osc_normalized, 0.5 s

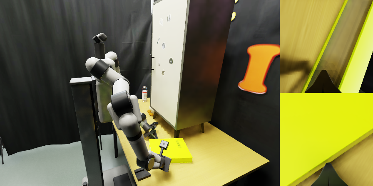R 247 -389 29, 63 42 -65, 59 -80 6, 0. L 304 -196 26, 41 -74 -53, 28 -45 85, 0. Camera -110 -893 672, 35 87 -34, 93 -37 0

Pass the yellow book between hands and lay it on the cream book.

[0.043, 0.036, 0.003, -0.024, -0.011, -0.020, 1.00, -0.044, -0.061, -0.011, -0.007, 0.003, -0.001, 1.00]
